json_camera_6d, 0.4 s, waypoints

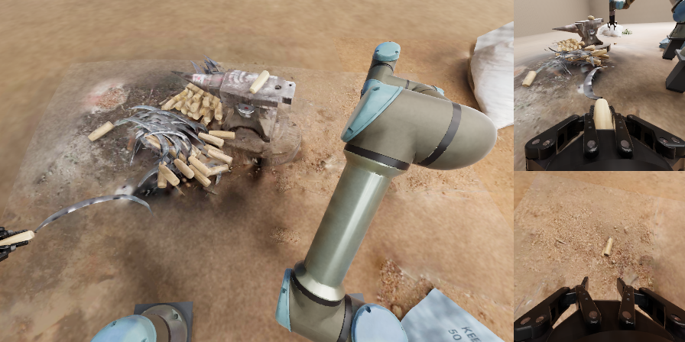R 492 -249 983, 25 43 87, 26 83 -49, 61. L -744 214 705, 62 -8 78, 53 77 -35, 33. Camera 957, 2 -50 -87
{"right": {"position": [0.492, -0.249, 0.983], "rotation": [0.934, -0.343, -0.098, 0.256, 0.835, -0.487], "gripper": 0.061}, "left": {"position": [-0.744, 0.214, 0.705], "rotation": [0.573, -0.632, -0.522, 0.533, 0.771, -0.348], "gripper": 0.033}}

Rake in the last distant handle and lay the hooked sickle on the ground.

{"right": {"position": [0.592, -0.200, 1.063], "rotation": [0.971, -0.168, -0.172, 0.059, 0.859, -0.509], "gripper": 0.062}, "left": {"position": [-0.705, 0.270, 0.794], "rotation": [0.590, -0.547, -0.594, 0.420, 0.836, -0.354], "gripper": 0.000}}
